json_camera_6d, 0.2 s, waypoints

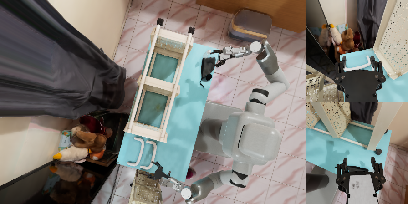R 379 -269 1412, -82 15 56, -14 -99 5, 70. L -16 409 1386, -84 -45 31, 49 -87 5, 70. Camera 1648, -1 -5 -100
{"right": {"position": [0.379, -0.269, 1.412], "rotation": [-0.561, 0.037, -0.827, -0.141, -0.989, 0.051], "gripper": 0.070}, "left": {"position": [-0.016, 0.409, 1.386], "rotation": [-0.245, -0.188, -0.951, 0.487, -0.872, 0.047], "gripper": 0.070}}

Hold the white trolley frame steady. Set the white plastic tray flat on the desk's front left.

{"right": {"position": [0.345, -0.287, 1.432], "rotation": [-0.507, -0.030, -0.861, -0.004, -0.999, 0.037], "gripper": 0.070}, "left": {"position": [-0.016, 0.395, 1.373], "rotation": [-0.118, -0.281, -0.953, 0.544, -0.820, 0.175], "gripper": 0.065}}
